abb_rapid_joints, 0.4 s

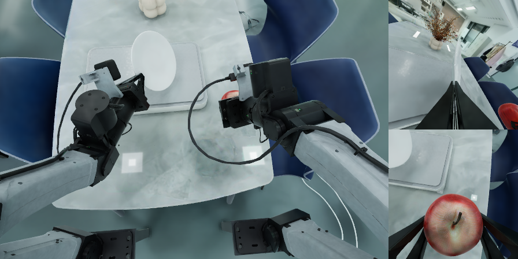R joints 14 71 46 -28 0 0, 319 -152 132, 59 15 -79, 24 -97 0, 78. L joints -19 86 26 51 0 -32, 392 95 164, 93 -33 -17, -19 -83 53, 3. Camera 52 -7 611, 39 -6 -92, -7 -100 4
T_ROB_R: MoveAbsJ [13.7,71.2,45.9,-27.6,-0.1,0.1], vmax, fine, tool0;
T_ROB_R: g_MoveTo 77.6;
T_ROB_L: MoveAbsJ [-18.8,86.2,25.9,50.6,0.5,-32.2], vmax, fine, tool0;
T_ROB_L: g_MoveTo 3.1;

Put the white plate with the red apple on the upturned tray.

T_ROB_R: g_MoveTo 72.7;
T_ROB_L: MoveAbsJ [-20.3,88.9,24.9,55.1,-12.0,8.7], vmax, fine, tool0;
T_ROB_L: g_MoveTo 0.0;
